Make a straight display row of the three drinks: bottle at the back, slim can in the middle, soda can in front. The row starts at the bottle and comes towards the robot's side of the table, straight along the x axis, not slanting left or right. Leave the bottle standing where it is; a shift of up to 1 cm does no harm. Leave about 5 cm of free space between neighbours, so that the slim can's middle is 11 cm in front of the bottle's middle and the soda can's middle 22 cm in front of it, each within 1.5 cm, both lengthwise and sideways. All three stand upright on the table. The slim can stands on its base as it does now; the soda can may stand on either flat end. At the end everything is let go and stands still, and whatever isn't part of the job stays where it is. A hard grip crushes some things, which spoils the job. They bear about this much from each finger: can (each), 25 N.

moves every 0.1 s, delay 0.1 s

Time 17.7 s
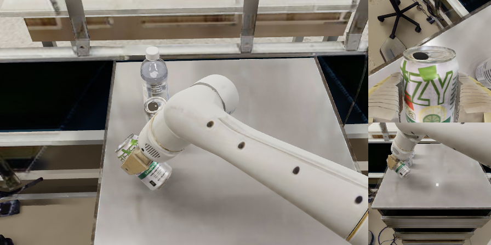C551 R472674365445580524453493412063e559615271

R511491499508497516500
R511492500508497516500
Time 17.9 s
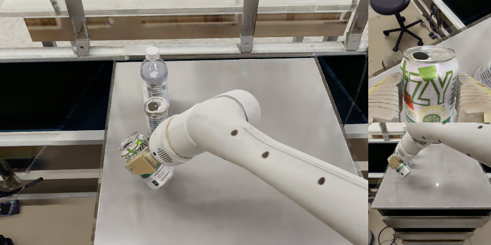C551 R474672365434570527456494410063e564614266

R510493501508498517500
R511495501507498517500
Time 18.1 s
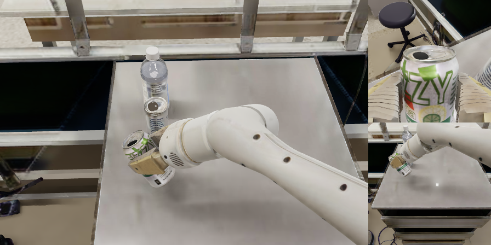C551 R475669364425559529460495409063e568614263

R510498501506498516500
R509499502506498517500
